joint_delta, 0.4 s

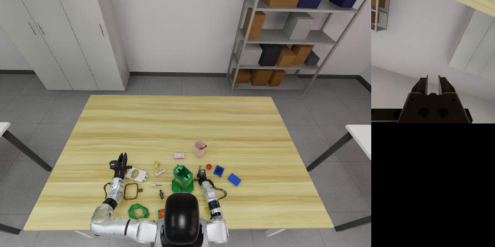R joints -20 -13 13 11 20 37 -4, 374 -115 14, 79 15 -59, -19 98 0, 19. L joints -22 92 -48 -4 -112 -38 -5, 368 318 264, 100 1 10, 2 94 -33, 16. Camera -130 5 1116, 65 -2 -76, 0 -100 3

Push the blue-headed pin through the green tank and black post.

R503484478387527610475481 L500500500500500500500499
